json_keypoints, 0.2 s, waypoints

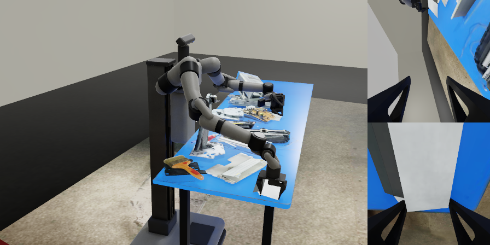R 553 -416 13, -4 0 -100, 100 0 -4, 71. L 522 226 180, 44 -86 -25, -4 26 -96, 63. Base. Camera 668 -1827 830, -31 89 -34, 94 33 0
{"right": {"points": [557.3, -415.9, 133.2, 507.4, -416.0, 15.1, 597.8, -416.4, 11.5]}, "left": {"points": [469.2, 329.3, 210.0, 519.9, 236.6, 139.6, 523.7, 215.0, 219.7]}, "base": [0.0, 0.0, 0.000]}

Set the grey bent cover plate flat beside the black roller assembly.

{"right": {"points": [556.4, -416.7, 131.1, 525.5, -416.9, 12.5, 575.8, -417.1, 10.1]}, "left": {"points": [469.1, 329.5, 209.8, 520.0, 236.8, 139.5, 523.7, 215.3, 219.2]}}
